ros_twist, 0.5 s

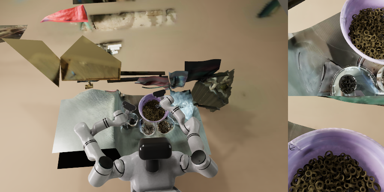R 458 -117 92, 26 6 -96, 24 -97 0, 34. L 344 126 161, 22 -14 -97, -55 -83 -1, 0. Camera 12 29 1360, 40 -1 -92, -6 -100 -1

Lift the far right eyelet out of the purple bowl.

right_twist: {linear: {x: 0.004, y: 0.004, z: -0.042}, angular: {x: 0.00, y: 0.00, z: 0.00}}
right_gripper: {position: 0.034}
left_twist: {linear: {x: 0.000, y: 0.000, z: 0.000}, angular: {x: 0.00, y: 0.00, z: 0.00}}
left_gripper: {position: 0.000}
